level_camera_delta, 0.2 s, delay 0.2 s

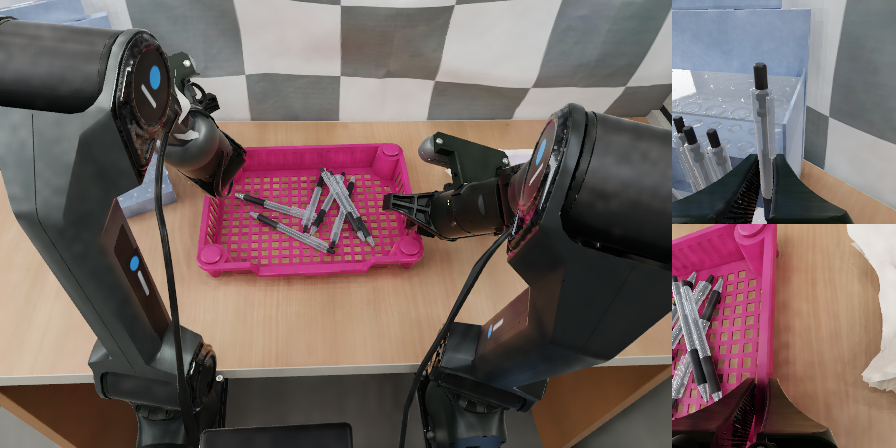R 122 537 434, -35 80 49, 93 37 6, 7. L -263 452 554, -63 28 73, 76 2 65, 9. Camera 581, 2 78 62, 100 -2 0

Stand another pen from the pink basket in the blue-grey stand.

R499503497498500501494 L498521496499500498495
